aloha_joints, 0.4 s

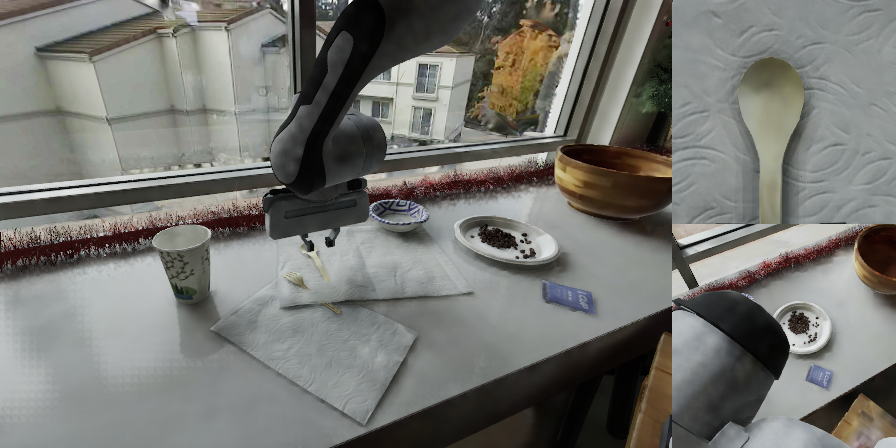R joints 12 40 -10 -110 11 147 61, 611 20 53, -3 -1 -100, -37 -93 2, 29. Camera 169 423 405, 62 -63 -46, -70 -71 2
[0.217, 0.695, -0.181, -1.920, 0.193, 2.569, 1.073, 0.38]

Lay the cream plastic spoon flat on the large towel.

[0.197, 0.758, -0.155, -1.892, 0.217, 2.629, 1.059, 0.40]
